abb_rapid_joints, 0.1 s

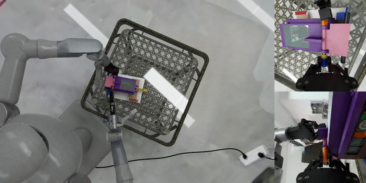R joints 27 47 -78 -102 134 -12 24, 407 11 142, 65 76 0, 0 0 -100, 12. L joints -96 28 113 -74 -17 -22 -56, 491 69 150, 2 -40 -92, -52 78 -35, 14. Camera 414 -191 1491, 7 7 -99, 71 -70 0
T_ROB_R: MoveAbsJ [26.7,47.4,-77.6,-102.4,134.4,-11.5,23.7], vmax, fine, tool0;
T_ROB_R: g_MoveTo 11.6;
T_ROB_L: MoveAbsJ [-96.3,28.2,113.4,-73.8,-17.2,-21.9,-55.9], vmax, fine, tool0;
T_ROB_L: g_MoveTo 13.7;

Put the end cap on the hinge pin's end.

T_ROB_R: g_MoveTo 0.0;
T_ROB_L: MoveAbsJ [-96.4,28.3,113.4,-74.1,-17.0,-21.5,-55.8], vmax, fine, tool0;
T_ROB_L: g_MoveTo 0.0;
